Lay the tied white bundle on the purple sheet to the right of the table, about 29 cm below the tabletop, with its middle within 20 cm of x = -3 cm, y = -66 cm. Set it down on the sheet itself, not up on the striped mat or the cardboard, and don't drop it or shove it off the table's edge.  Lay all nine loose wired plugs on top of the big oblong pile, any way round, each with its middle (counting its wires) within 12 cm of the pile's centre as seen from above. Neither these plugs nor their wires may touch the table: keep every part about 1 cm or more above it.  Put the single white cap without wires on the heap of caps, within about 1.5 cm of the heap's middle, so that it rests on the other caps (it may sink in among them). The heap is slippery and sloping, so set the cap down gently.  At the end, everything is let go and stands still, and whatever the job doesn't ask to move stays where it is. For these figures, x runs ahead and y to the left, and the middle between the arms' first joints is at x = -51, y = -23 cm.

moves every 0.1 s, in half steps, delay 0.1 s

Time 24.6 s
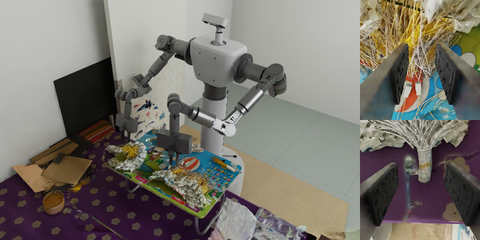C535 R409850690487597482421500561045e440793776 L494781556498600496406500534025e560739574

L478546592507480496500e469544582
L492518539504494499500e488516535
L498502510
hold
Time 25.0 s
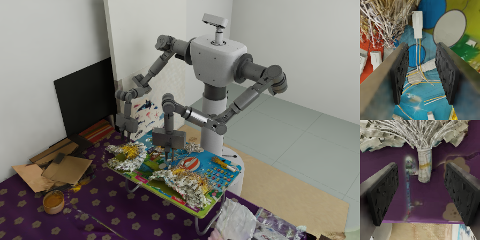C535 R409850690487597482421500561045e440793776 L489789573500600501403499524025e553748589

hold
hold
L500514497500498500500e503504500
L499538493500496500500e510514499
L499544490e511516498
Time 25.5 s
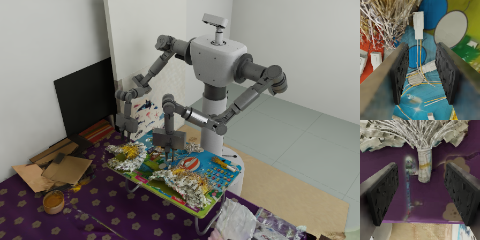C535 R409850690487597482421500561045e440793776 L489791572499600501403499523025e554748589

L500524494e506508497
L500506500
hold
hold
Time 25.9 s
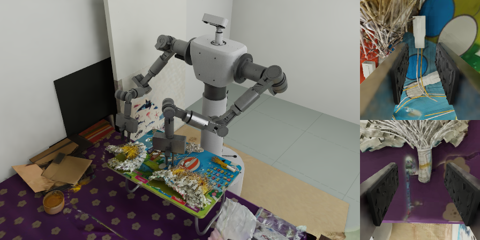C535 R409850690487597482421500561045e440793776 L489795571499600501402499522025e555750589

hold
L500506500e501500499
L497514500500498500500e506504495
L500516500e506504492
L500510500e504502496
hold
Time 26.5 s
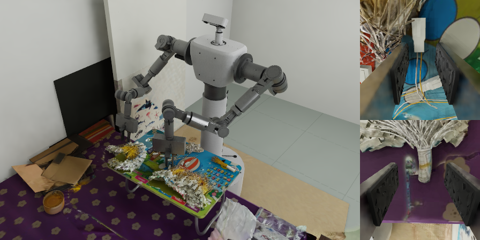C535 R409850690487597482421500561045e440793776 L489797571499600500402499521025e556751588

hold
hold
hold
L500500500500500500475
L500500500500500500475
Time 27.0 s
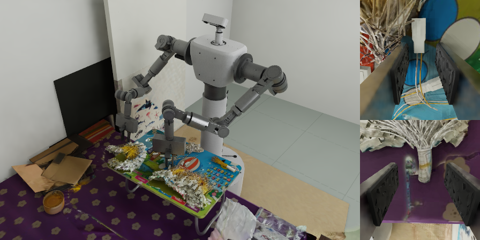C535 R409850690487597482421500561045e440793776 L489798571499600500402499521017e556751588

L500500500500500500492
L500500500500500500492
L500500500500500500492
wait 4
L500482492500502500492e498486489
L505440466497508500492e501456459
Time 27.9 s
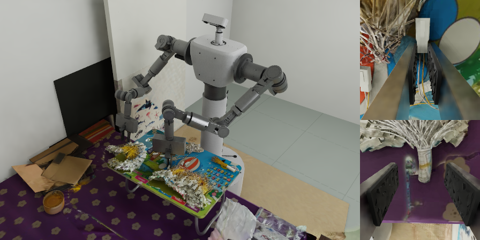C535 R409850690487597482421500561045e440793776 L489798571499600501402499521009e556749586

L512392441496516501492e504420429
L521362430496518501492e511398417
L524368440496516501492e514400426
L519410461499512501492e512430454
